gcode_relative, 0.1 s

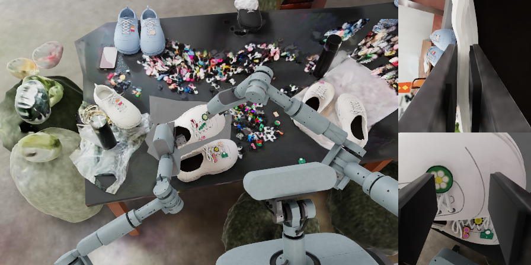R 635 34 270, 25 36 -90, 39 -89 -25, 38. L 623 193 235, 91 -16 -39, -42 -21 -88, 6. Camera 4 190 1244, 50 -8 -86, -16 -99 0

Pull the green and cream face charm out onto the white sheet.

T1 G91 G1 X0.0 Y1.9 Z2.3 A0.1 B0.0 C0.2 S38.6
T2 G91 G1 X0.0 Y0.0 Z0.0 A0.0 B0.0 C0.0 S0.0
